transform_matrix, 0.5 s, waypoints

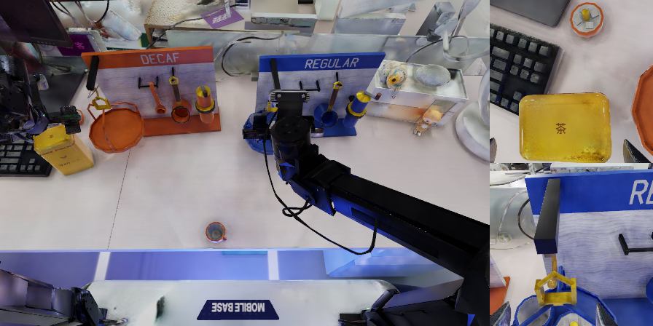R 413 -87 205, 95 7 -29, 7 -100 -4, 54. L 377 437 169, 40 33 -86, 37 -91 -18, 86. Camera 0 -5 716, 48 -2 -88, 1 -100 2
right matrix: 0.291 0.066 0.954 0.413 -0.017 -0.997 0.074 -0.087 0.957 -0.038 -0.289 0.205; gripper: 0.054
left matrix: 0.841 0.368 0.397 0.377 0.244 -0.913 0.328 0.437 0.483 -0.179 -0.857 0.169; gripper: 0.086

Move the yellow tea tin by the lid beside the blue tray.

right gripper: 0.055
left matrix: 0.837 0.377 0.397 0.386 0.251 -0.909 0.332 0.440 0.486 -0.178 -0.855 0.151; gripper: 0.087
